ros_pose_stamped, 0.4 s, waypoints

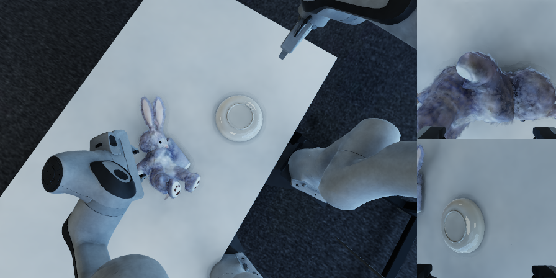R 328 -446 203, -1 53 -85, 1 -85 -53, 76. L 463 119 177, -19 -29 -94, 84 -54 0, 66. Camera 283 14 918, 8 -12 -99, -78 -63 1
right_pose: {position: {x: 0.3279, y: -0.4458, z: 0.2025}, orientation: {x: -0.961, y: -0.004, z: 0.003, w: 0.276}}
right_gripper: {position: 0.0760}
left_pose: {position: {x: 0.4631, y: 0.1195, z: 0.1774}, orientation: {x: 0.865, y: 0.470, z: -0.154, w: 0.084}}
left_gripper: {position: 0.0659}

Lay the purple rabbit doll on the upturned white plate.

right_pose: {position: {x: 0.3284, y: -0.4458, z: 0.2015}, orientation: {x: -0.961, y: -0.003, z: 0.004, w: 0.275}}
right_gripper: {position: 0.0769}
left_pose: {position: {x: 0.4734, y: 0.1456, z: 0.1241}, orientation: {x: 0.858, y: 0.482, z: -0.154, w: 0.086}}
left_gripper: {position: 0.0675}
